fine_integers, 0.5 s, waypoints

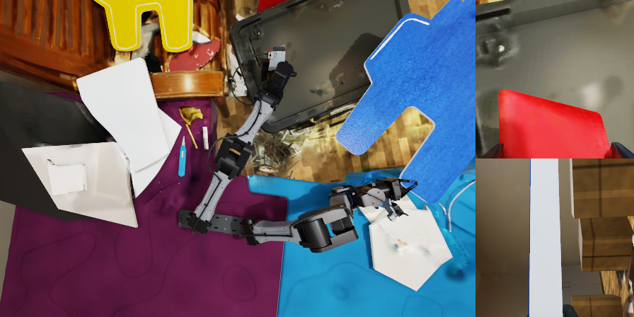R 243 -622 141, 33 -94 4, 6 -3 -100, 10. L 675 -119 52, 88 6 -46, 9 -99 4, 49. Camera 217 -74 951, 5 6 -100, 12 -99 -5
24286,-62249,14078,-2861,19829,-20543,1027,67512,-11903,5232,-26744,-1610,-16199,4878

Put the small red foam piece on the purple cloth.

24284,-62250,14053,-2859,19839,-20538,0,63144,-8492,12004,-26412,-3665,-15925,548
